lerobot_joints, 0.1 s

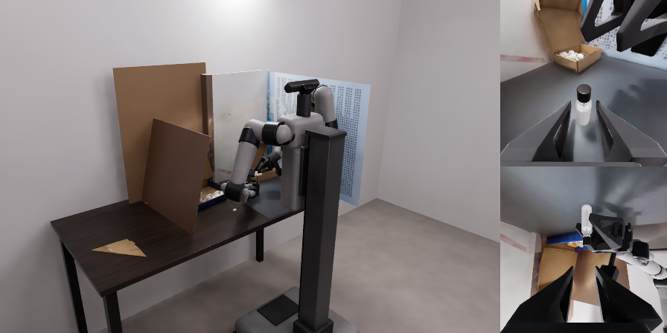R joints -82 32 -133 -81 -104 40 16, 366 -89 129, 27 79 -56, -95 32 0, 34. L joints 4 39 -48 -107 11 -5 -7, 370 -62 37, 54 -80 -26, -83 -56 1, 40. Camera -1056 1175 845, 72 -61 -34, -65 -76 0
{"right_j1.pos": -82.5, "right_j2.pos": 32.2, "right_j3.pos": -133.3, "right_j4.pos": -81.5, "right_j5.pos": -103.9, "right_j6.pos": 39.6, "right_j7.pos": 15.7, "right_grip.pos": 38, "left_j1.pos": 4.2, "left_j2.pos": 39.2, "left_j3.pos": -47.7, "left_j4.pos": -107.5, "left_j5.pos": 11.4, "left_j6.pos": -5.1, "left_j7.pos": -6.8, "left_grip.pos": 45}

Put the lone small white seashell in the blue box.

{"right_j1.pos": -82.5, "right_j2.pos": 32.2, "right_j3.pos": -133.3, "right_j4.pos": -81.5, "right_j5.pos": -103.9, "right_j6.pos": 39.6, "right_j7.pos": 15.8, "right_grip.pos": 40, "left_j1.pos": 4.3, "left_j2.pos": 42.7, "left_j3.pos": -47.8, "left_j4.pos": -110.7, "left_j5.pos": 12.6, "left_j6.pos": -5.2, "left_j7.pos": -6.2, "left_grip.pos": 46}
